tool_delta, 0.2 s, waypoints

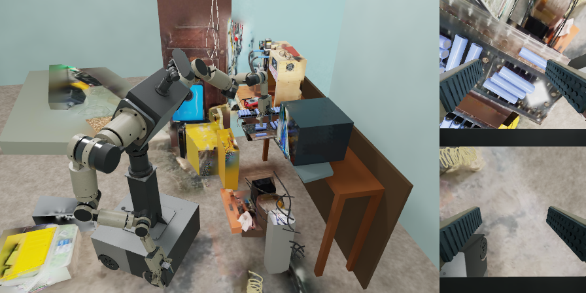R -244 1364 874, 27 95 -13, -38 -2 -92, 76. L 287 1034 1731, 12 99 -4, -74 6 -67, 74. Base. Head 52 58. Camera 1127, 0 57 82, 100 0 0

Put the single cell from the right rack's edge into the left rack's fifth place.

R500500500 L501521501495495531502 E500500
